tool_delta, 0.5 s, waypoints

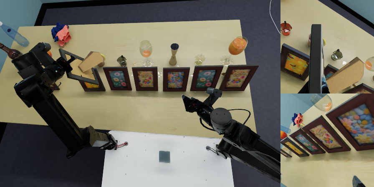R 123 690 214, -55 34 76, 61 79 9, 76. L -379 536 337, -4 67 75, 89 -31 33, 13. Camera 943, -12 93 33, 99 13 0

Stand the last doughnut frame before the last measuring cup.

R491535482502491480499 L530427514533507473487
